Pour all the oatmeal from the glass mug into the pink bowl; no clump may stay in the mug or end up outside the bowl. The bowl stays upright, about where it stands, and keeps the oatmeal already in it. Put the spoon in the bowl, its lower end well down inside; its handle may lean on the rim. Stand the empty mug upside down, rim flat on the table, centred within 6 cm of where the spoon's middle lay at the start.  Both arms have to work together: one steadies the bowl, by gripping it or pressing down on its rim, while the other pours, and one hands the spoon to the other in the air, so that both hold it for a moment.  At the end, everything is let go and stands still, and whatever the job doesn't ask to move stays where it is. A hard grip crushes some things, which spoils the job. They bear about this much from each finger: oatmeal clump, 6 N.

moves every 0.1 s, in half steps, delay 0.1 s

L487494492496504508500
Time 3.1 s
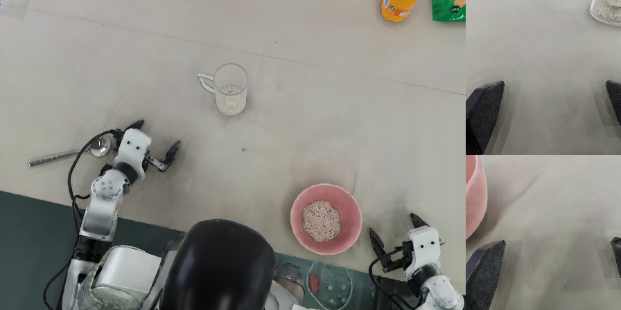C576 R578754287470546583595506531081e558722218 L465757333545544578587498451081e436733251

L475490481492506513500
L453478467484514527493
L440468459479520532493
L420462451473528539489
L409460448471532539492
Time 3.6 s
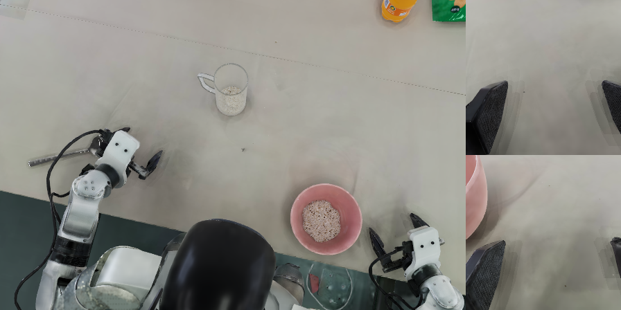C576 R578754287470546583595506531081e558722218 L455754326543561567581508442073e428725251

L398458454471536539487
L394460462470538537490
L389468478473538532485
L389476491476538529489
L401490506479532520487
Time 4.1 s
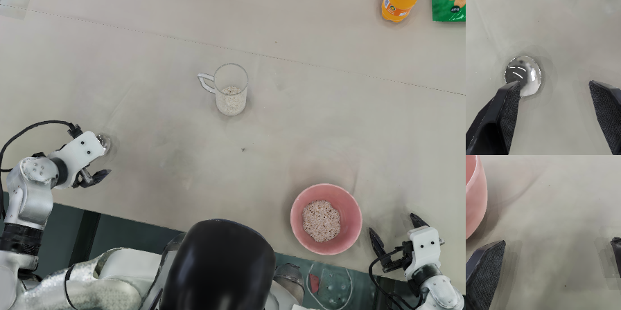C576 R578754287470546583595506531081e558722218 L435748316540585535555509417051e417706255

L411502513481526513491
L432514518483518506490
L442520517484512503493
L462516506488504502500
L473510494492500503500
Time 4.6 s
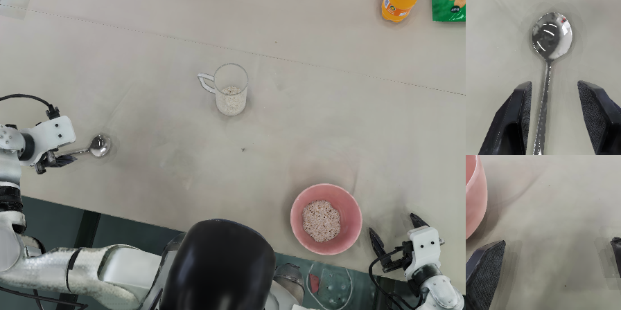C576 R578754287470546583595506531081e558722218 L422748320540590518537502407034e417702268

L484504491495498504500
L490496501e499486503
L491494503
L494492508
L494492508
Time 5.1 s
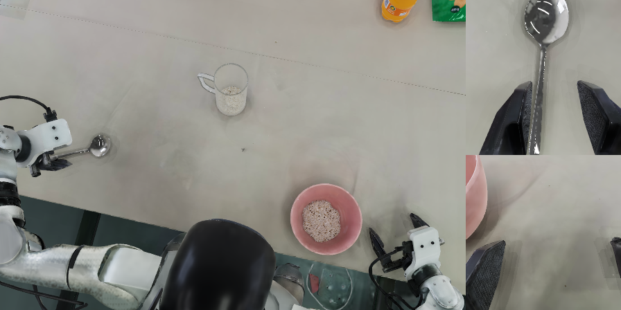C576 R578754287470546583595506531081e558722218 L420751318539591512535498406034e418701270

L494490508
L492490509
L492490509
L492490509
L494490508
L494490508
L497502516504494501500
L497512522504492501500
L497522522503492501500
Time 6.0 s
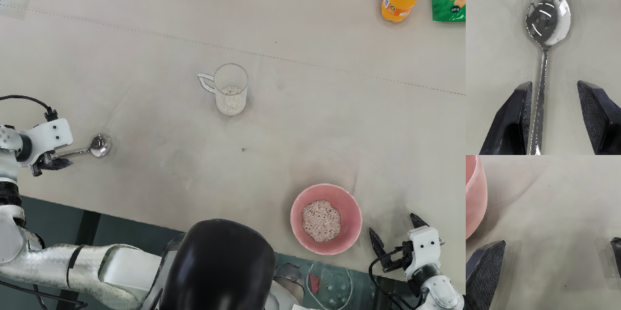C576 R578754287470546583595506531081e558722218 L421751320539591514535499406034e418702271

L494530515501492504500
L493528511501494504494
L492524509501494504494
L492520507501494502493
L491520505501496502495
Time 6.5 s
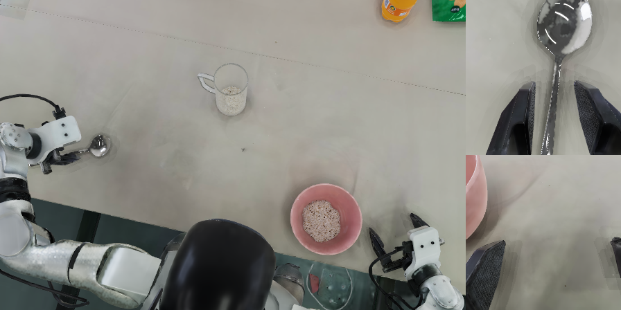C576 R578754287470546583595506531081e558722218 L423757322539591515537500407028e419706273

L491510505501496502473e503496508
L489502504501496504475e500490506
L491500503501494502489
L491500503
L491500503
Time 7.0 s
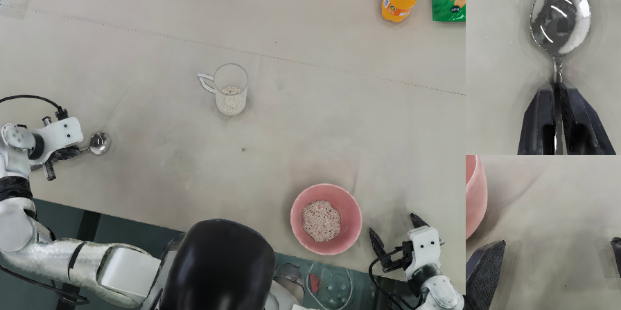C576 R578754287470546583595506531081e558722218 L423759323539591516537500407005e420706274

L490498501
L490498501
L490498501
L490500501
L490500501
L488500502499494503497
L488500502499494503496
L487500500
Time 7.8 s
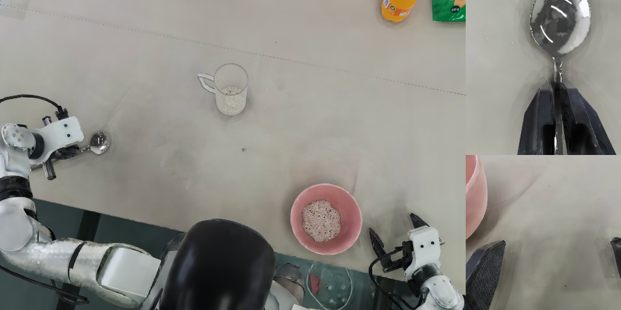C576 R578754287470546583595506531081e558722218 L423759323539591516537500407005e420706274

L489498499
L489498499
L489500499
L487500500
L487500500
L487500500
L489498499
R502484499 L494474500500494500497
R503468497 L498448501501492497497
R508446499501500497500 L530432507506486485497
R511432503504500494500 L562422521513480475497
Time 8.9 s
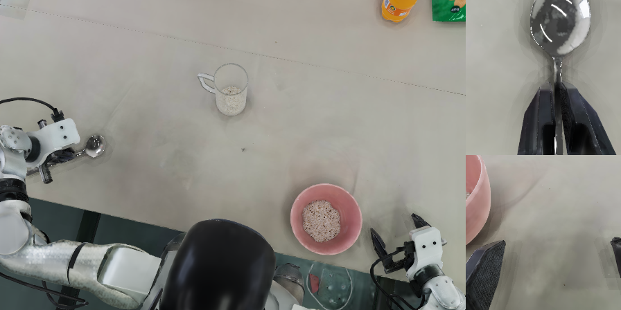C576 R578751287470547583595506531081e559721217 L422757320538592514540497409005e418703272

R523422511509500489493 L599426526516470461497
R532416519511500482493 L621428529518464454497
R523420532516498473489 L634430529517462450497
R510424541523494469492 L635434524514462449497
R481440544529492467491 L631440519509462451497
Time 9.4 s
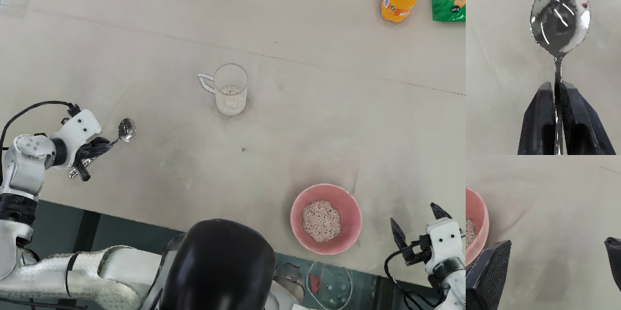C576 R582735291474544586594491533070e562716216 L445745323557575533559490420005e417702264

R464450544530492463494 L627446514506464454497
R441464543532494462492 L618454511501468458497
R427474541532492464494 L613462509497472461497
R417482541533492466493 L608468508492474463497
R412486540533494466500 L606470509490474463497
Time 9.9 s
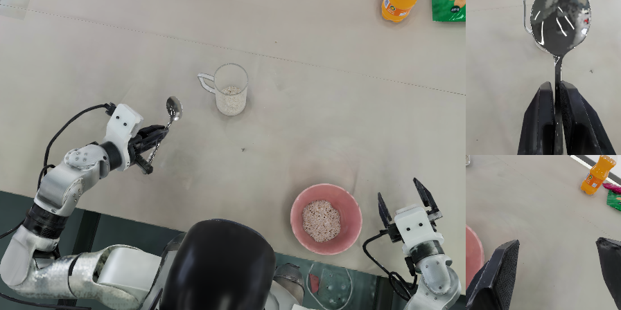C576 R571726300479529593586461532058e559721217 L472734328568551553572471436005e421715264

R409492537532494468495 L609474510485474463497
R406494536530494469500 L612476513483474461497
R404496534530496469495 L620476519477472461497
R401498533530496471500 L623480522468470462497
R406500529527496474500 L621488527459472465497
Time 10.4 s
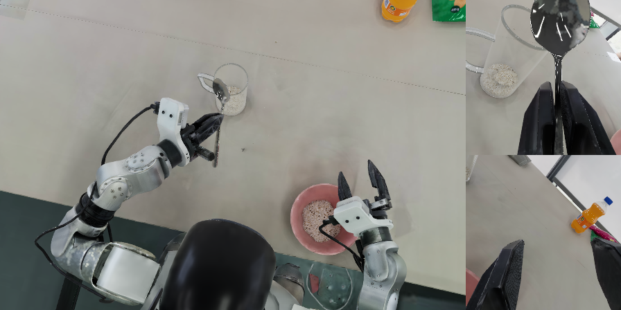C576 R552725308482512598574436522050e551727218 L498726332568535564570444456005e436729275

R411500525523496475500 L613498534450470470497
R423500522521498480500 L595506538447472480497e633510544
R432500517518498484500 L580510537446474484497e621494533
R449500511513496487500 L553514533458480493497
R462502506509496490500 L536512526467484496497
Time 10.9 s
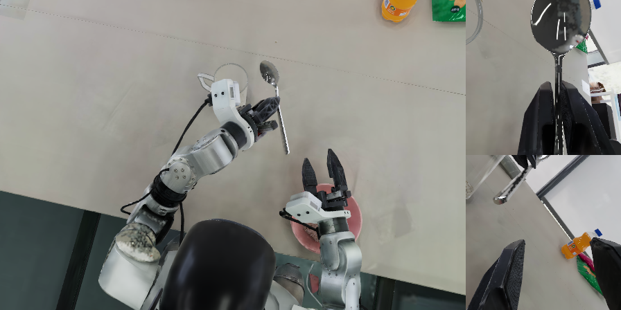C576 R537725313483499598562423511049e545732221 L521724339563544564559420496005e464734286

R470500506507498496500 L521508518478490499497
R472498505508498497500 L516500511485494499497
R478496503 L511494507494498500497
R484498501 L508492504
R485496501 L508490499e513498500
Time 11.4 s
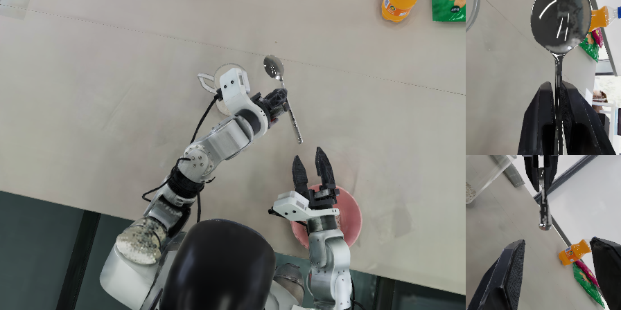C576 R533726314483496598559420508049e544733223 L524727343558553562559420513005e471732288

R487496500 L508488499e512498498
R487494500 L508490499
R487494500 L506490500
R488494502 L508490499
R490494501 L508490499
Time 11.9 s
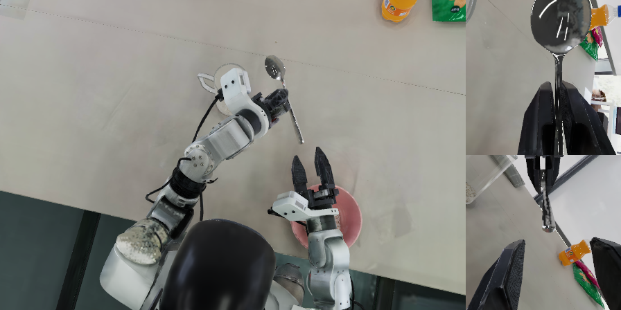C576 R533726314482496598559419507049e544733223 L524727343558553561558420514005e472732288

R489496499 L508490499
R489496499 L508490499
R489496499 L508490499
R489496499 L506492498
R489496499 L506492498
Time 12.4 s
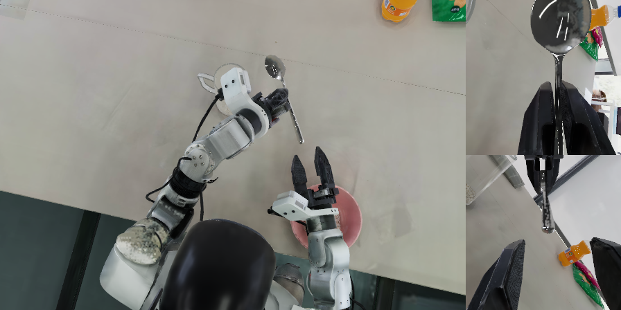C576 R533726314482496598559420507049e544733223 L524727343558553562559420513005e472732288

R489496499 L508492497
R489496499 L508492497
R485498513 L506492498
R482500529 L506492498
R486504539500500500493 L508490497
R487508538498500501493 L508492497
R487508536498498501487 L506492498
R488506534498498501490 L506492498
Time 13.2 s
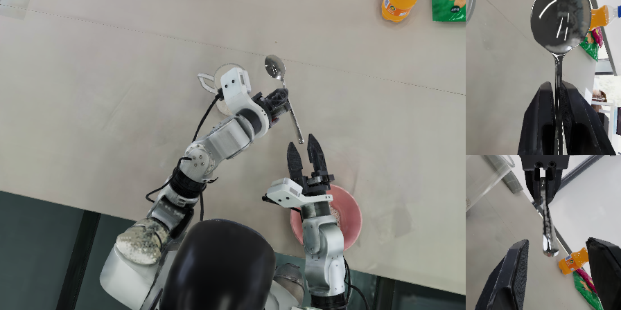C576 R530725320481494598559420506041e543735230 L524727343558553562559420513005e472732288

R489506529498500501487 L508492497
R492504526498500501491 L508490497
R493504517498500501469 L506492498
R494502508498498501473 L506492498
R496500501500500500488 L508492497
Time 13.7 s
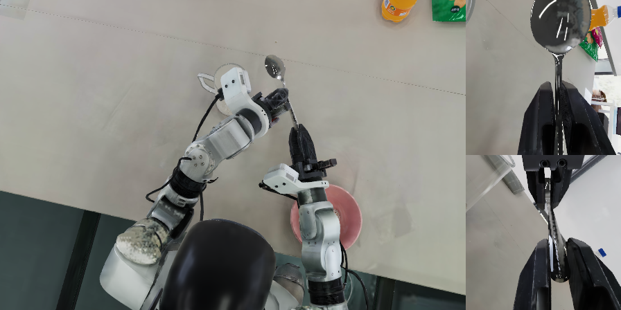C576 R529726326481495598559420508011e543736235 L524727343558553562559420513005e472732288

R499496503502500499492 L508492497
R499496503502500499492 L506492498
R499496503502500499492 L506492498
R499496503 L508492497
R499496503 L508492497
R498496501 L506492498
R498496501 L506494498
R498496501 L505494496
R498496501 L508492497
R498496501 L508492497
L506494498
L505494496
L507494496
L506494498
L506494498
L507494496
L507494496502502499524
L506494498502502499524
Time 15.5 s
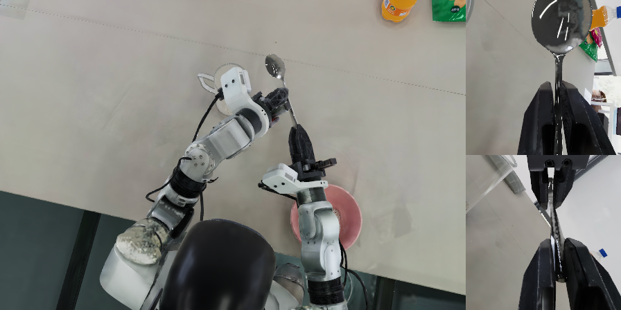C576 R529726326481495598559419508009e543736235 L524726343558553562559420513007e472732288

L505494496502502499517
L507494496
L505494496
L506494498
L506494498
L492482484502502499512
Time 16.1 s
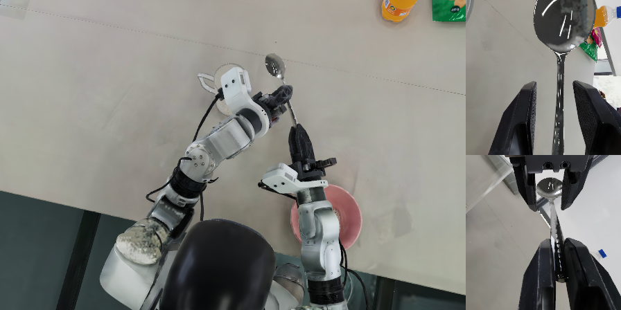C576 R529726326481495598559419507009e543736235 L524727343558553562558420513027e471732288

L475470470503502501512
L459486461514504510521
L452512457525504517515
R511502484493498504492 L450548464536504532517
R524504465486496509492 L455560473545504540511
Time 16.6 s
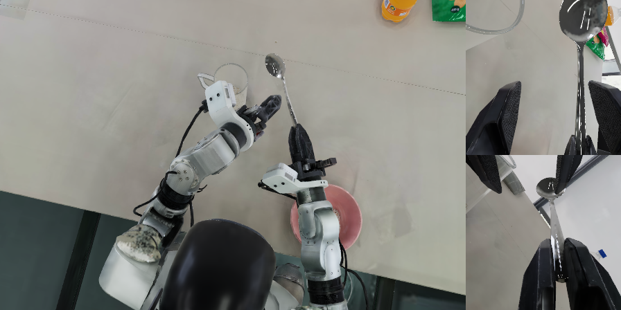C576 R529726326481495598559420508009e543736234 L516729337554553565565424509055e466736283

R544502435474492517492 L458566482547504545516
R560502415466490524492 L461564486548502547512
R569496392458488531492 L465556491548502549512
R573494383455486536492 L465552495546500550507
R573490377452486539492 L465546501544498551500
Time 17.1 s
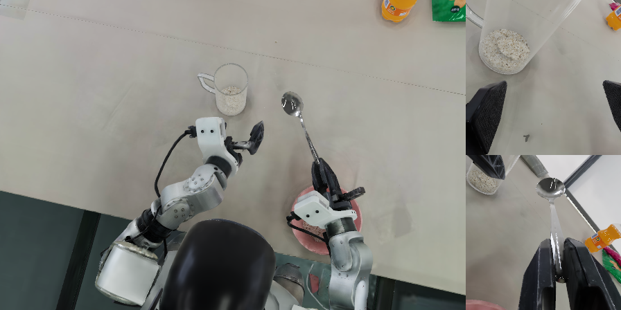C576 R540728308473517595569435531009e547730219 L505745333536547581587453488078e453739270

R570490375448488541492 L466540505542496551500
R564488377446492541492 L472526510537494547500
R559490379444496542492 L477518512534494544500e504502492
R550492397449500536492 L483510512526494533500e507502496
R542490412455500530492 L487504511522494527500
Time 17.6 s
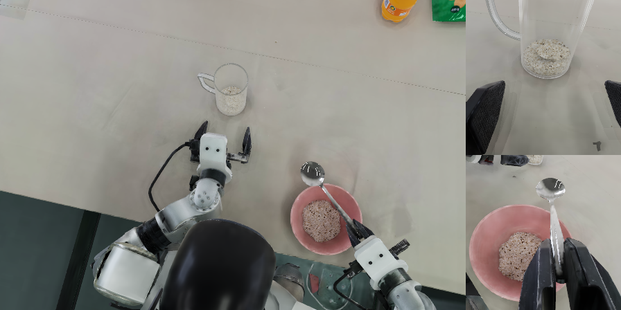C576 R553729281456544579579476557009e552715204 L497753335518533593598491484079e449739267

R530492439469502521492 L497500503511498515500
R524492458478504516492 L501498502506500506500
R516494478488504508492
R513496489493504504492
R511496494 L502496499
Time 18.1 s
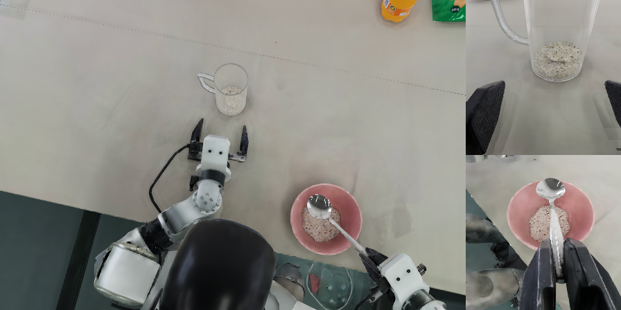C576 R557728271450552569580497560009e554708201 L496753336514528595599501485079e450739267

R511498494 L502496499
R511498496
R511498496 L504498499
R509498497
R509498497
R509498497
R509498497
R509498497
R509498497
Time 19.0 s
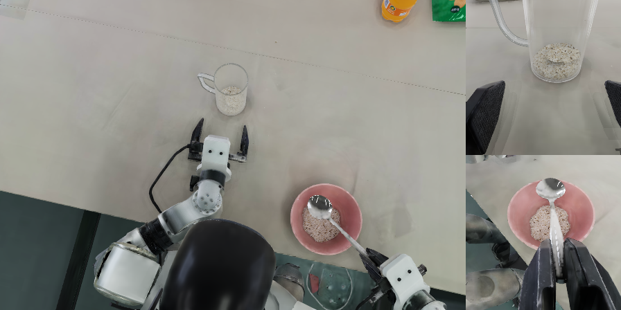C576 R558728271450552569580498560009e554707201 L496753336515528595599501485079e450739267

R509498497
R506498498
hold
hold
hold
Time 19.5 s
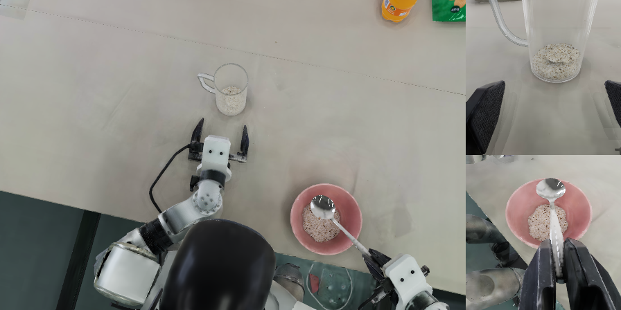C576 R559728271451553569581499559009e554707201 L496753336515527595599501485079e450739267

R501512497 L502504512
R499522496 L505508521
R499534496 L506512532
R499536496 L506516536
R499534498 L503514535
R499530498 L502512531
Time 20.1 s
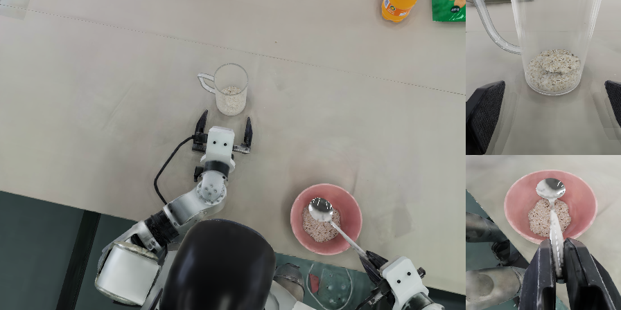C576 R558733270450552569581499559009e552709201 L498754342515527595599501484079e453739270

R499526498e497500499 L501508527
R499524498e499498498 L501506527
R498524501 L500504525
R499522503 L500504525
R500522500 L501502523
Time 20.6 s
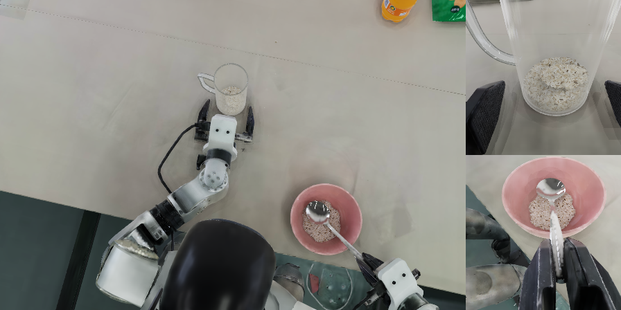C576 R558738270450552569581500559009e552710201 L499755347515527595599502484079e455739274

R500520500 L501502521
R500514500501500497514 L498500513497498499492
R498508501499500498508 L498500507497498499492
R498504501499500498505 L497500505499500498495
L499498504
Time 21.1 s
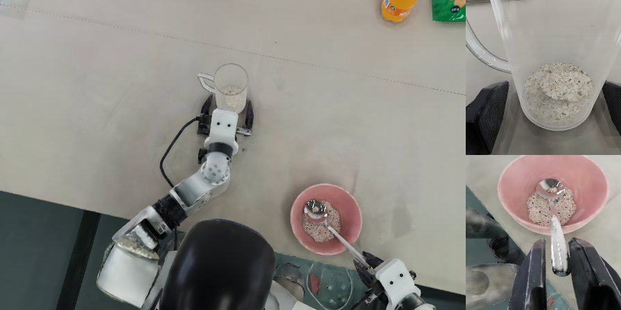C576 R558741270450552569581499559017e551711201 L500756350514528595599501485073e457739276

hold
hold
R500502500500500500515 L499498503499498498473
R500500500500500500515 L499498503499498498473
R500500500500500500509 L499498503500500500485
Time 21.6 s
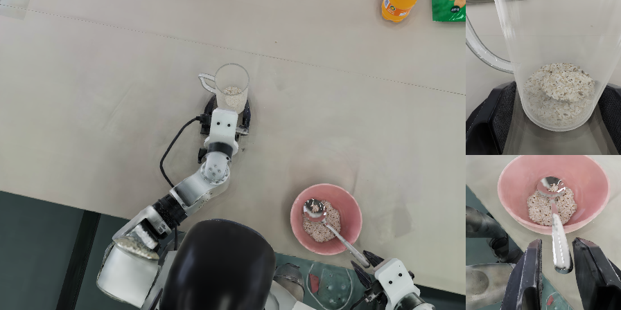C576 R558741270450553569581499559026e551711201 L500756350515528595599501484060e457739276

L499498503500500500485
L499498503500500500485
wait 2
R500476500
R500452500
R502446525494506502500 L500488500
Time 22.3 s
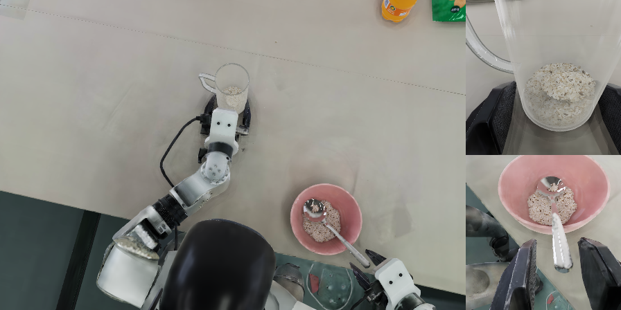C576 R558739270451554568581499559031e553710202 L500756350515528595599501484061e457738276

R505454551489512504500 L500480500
R505484577477522508500 L500472500
R505508589468528513500 L499466503
R501526584463534515500 L499464503
R498536570457538517500 L499464503
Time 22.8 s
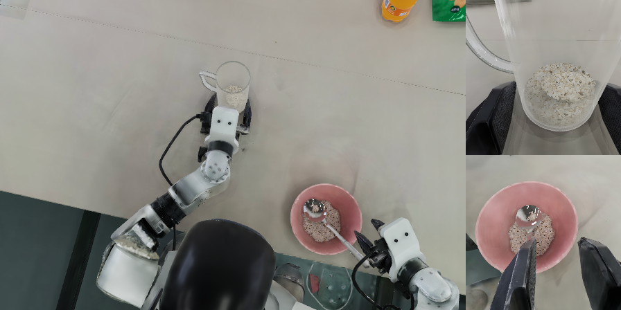C576 R559733285457561567587507549031e564706211 L500753350515529594599501484061e456738277

R496536546461532515500 L499466503
R495532529467526513500 L499470503
R497524509479516507500 L499478503
R498512501489506504500e506496511 L497486503
R501504497e504490499 L497490505
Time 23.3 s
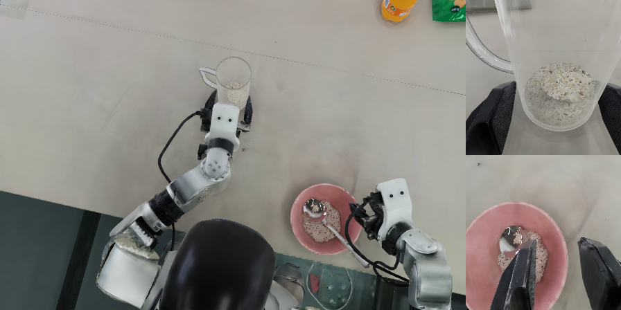C576 R559738295465572560593521529031e571708226 L500749350515529594599501484061e456738278

R501496504 L497490505
R500494506 L497490503
R502494506 L497492503
R502492506 L497492503
R502492506 L497492503
R502492506 L497492503
R502492506 L497490503
R503492508 L499492503
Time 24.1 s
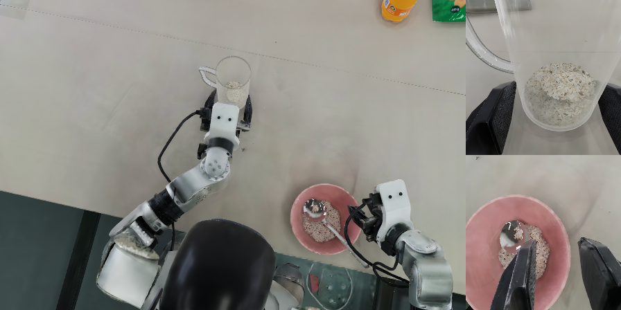C576 R559740294465573558593523528031e571707226 L500748350515529594599501484061e455738278

R503492508 L501494502
R502492506 L501496502
R502492506
R502492506
R502492506
R502492506
R502492506
R502494506
R502494506
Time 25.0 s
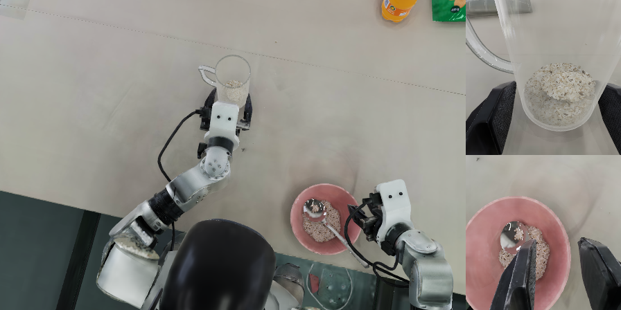C576 R559739294465573559593523528031e571707226 L500747350515528595599501484061e455738278

R503496503
hold
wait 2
R501512504 L503498497505506503490
R500526506 L509498495511512507490
R500536506 L520498489520524516490
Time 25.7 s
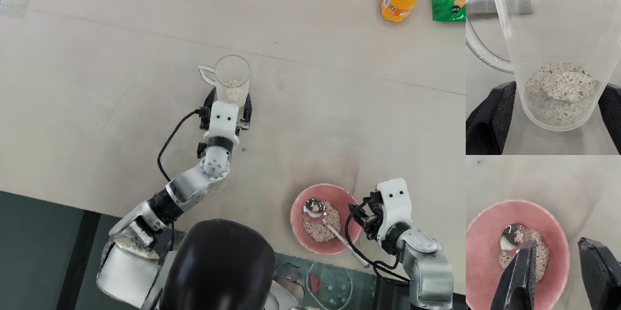C576 R559739295464572559593522529031e571707226 L500747350516526595599501483061e455737278

R501536504 L528500482527532523490
R501534504 L534498476530538528490
R501532502 L539496472533542529490
R500530500 L542494469532542532490
R500526500 L544494468532542533490
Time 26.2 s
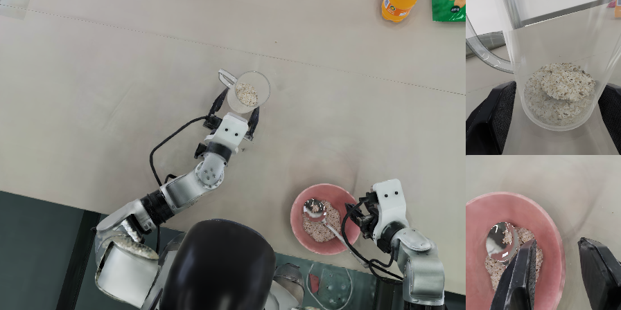C576 R559746296465572559593523528031e570710226 L507745347537511592589524461061e450735280

R500518500500500500486 L548490467530540534490
R500510500500500500486 L547492465531538536490
R497504499500500500483 L547490463529538537490
R497502499500500500489 L548488461530538539490
R497502499500500500487 L549488458530536539490
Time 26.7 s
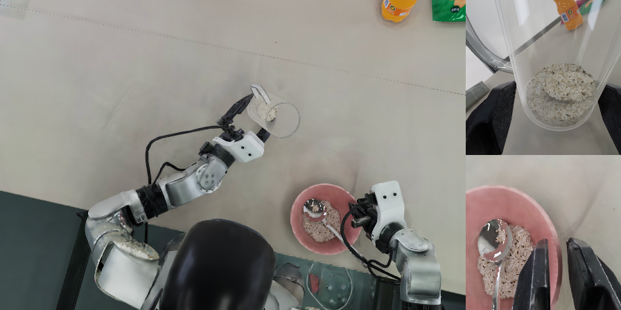C576 R559749296465572560593523528011e570711226 L517742340562504578563556447061e447731285

R498502501500500500492 L549488458530536539490
R498502501500500500495 L547488459530534539490
R498502501500500500495 L546488461530534539490
R498502501500500500495 L540486463534528537490
L533486468537524534490
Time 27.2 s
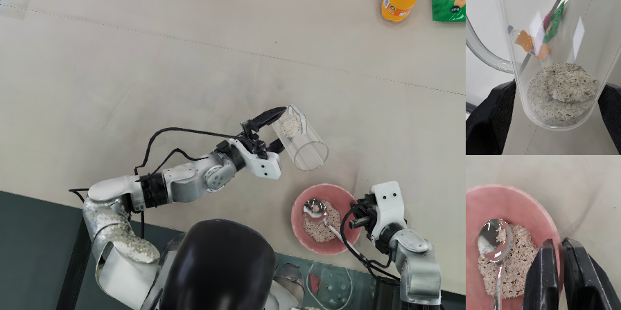C576 R559749296465572560593523528006e570711226 L529738331581508558528582450061e447726292

L519482475543512528490
L509478482550504523490
L503476489553498518490
L501472491554498516490
L500476494544496513490
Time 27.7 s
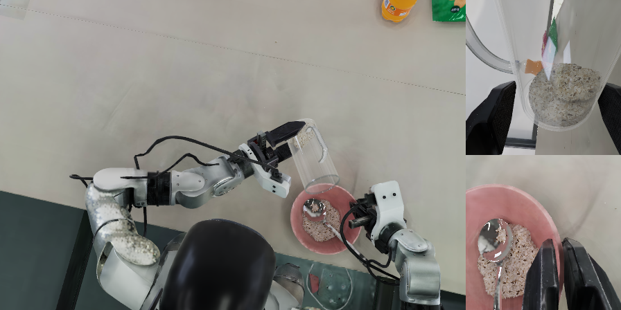C576 R559749296464572560593523528006e569711226 L533734325585506552506597479061e449723295

L498478494537496511490e503504497
L497478499532496508490e503506497
L499476498529496505490
L501476497529496505490
L501476496527496506490
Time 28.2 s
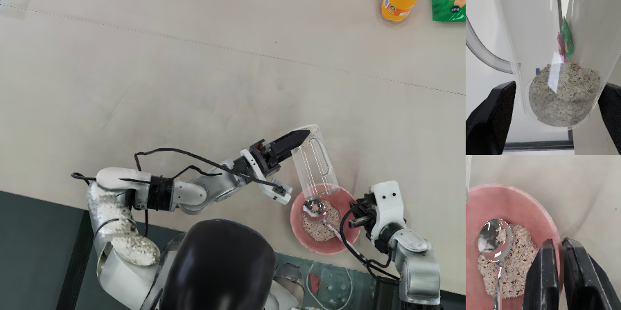C576 R559749296465572560593523528006e569711226 L534731322585500552497600504061e450723296

L501474496527496506490
L500474494527496504490
L501476496527496504490
L500476494527496504490
L502476493525496504490
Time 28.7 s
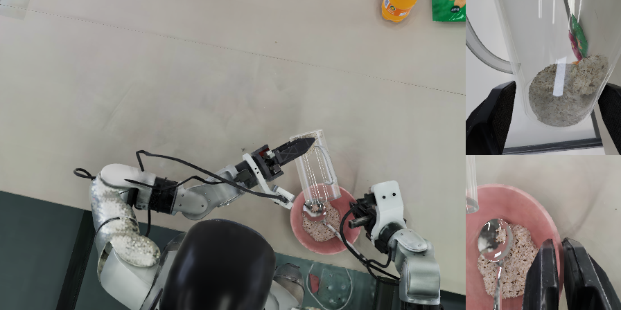C576 R559749296465572560593523528006e569711226 L535728319585496552491597523061e451722297

L502476493524498502490
L500476494524498502490
L500476494524496502490
L500474494527496504490
L501472491528496503490
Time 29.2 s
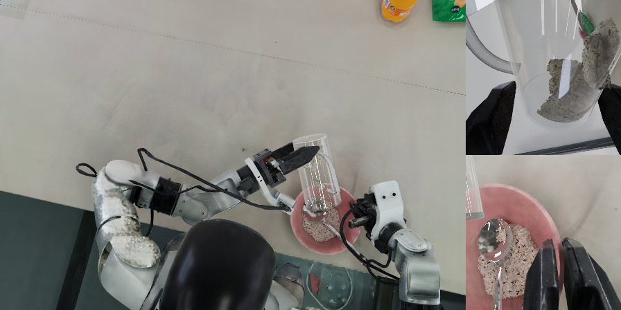C576 R559749296465572560593523528006e569711226 L536725316586492550486591539061e452721299

L503472489528498503490
L501474491528496503490
L501480496519496500490
L499486503509496497490
L496490508503496497490
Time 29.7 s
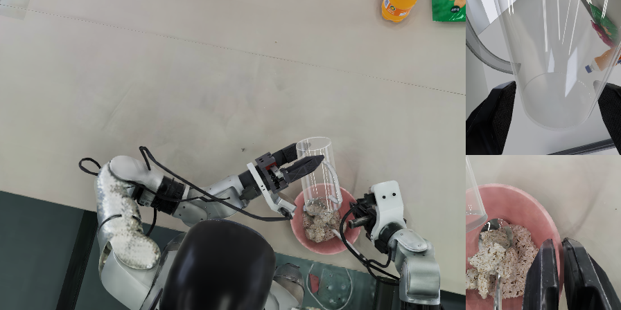C576 R559749296465572560593523528006e569711226 L537721313587488547482582554061e454720300

L497490509503496495490
L497490509503496495490
L497490509503496495490
L497490509503496495490
L497490509501496496490
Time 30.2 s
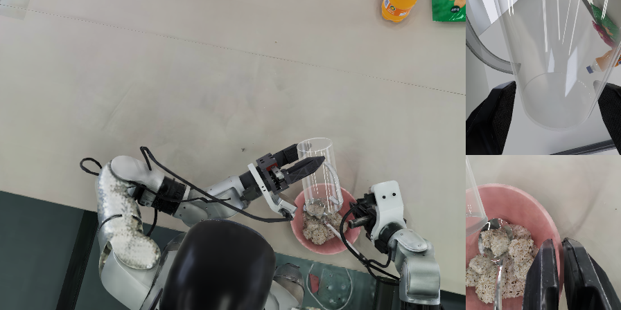C576 R559749296465572560593523528006e569711226 L537721313587487547482582555061e454720300

L496490508501496496490
L496490508501496496490
L496490508501496496490
L496490508503496495490
L496490508503496495490
L496492508
L498494507
L498494507
L498494507
L496494508
L496494508
L498494507
L498494507
L498494507
L498494507
L498494507
L496494508
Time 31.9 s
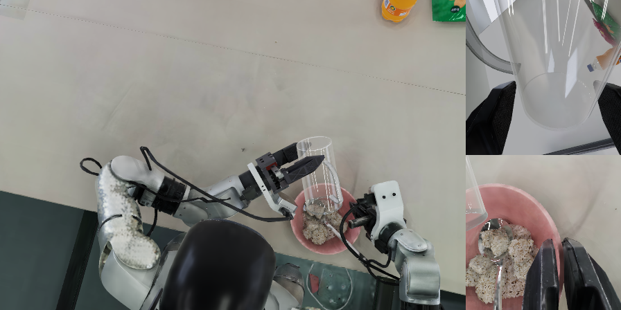C576 R559749296465572560593523528006e569711226 L537721313587486548483582555061e454719300

L497496505
L497496505
L492472515504496499490
L488450527509494501490
R500500500500500500514 L464442544503480491490
L443448557496470480490
R501498502502500499510 L418460570492458465490
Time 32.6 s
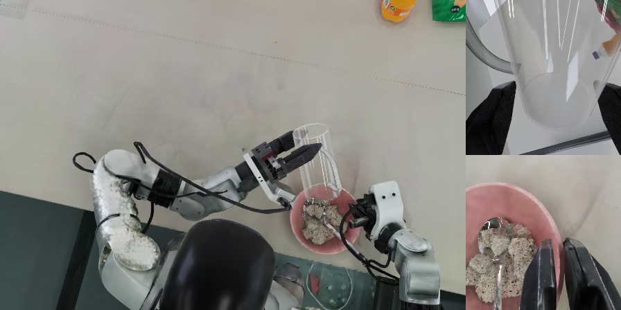C576 R558749295464572559593523528013e569712226 L533714318583484553480581556061e452717301

R503494503 L403468575494450456490
R501494504504500499512 L389476577501446451490
R502494506504498499512 L379474581507444451490
R502472506504498499506 L370478577513446458490
R504452505 L364484573513446464490
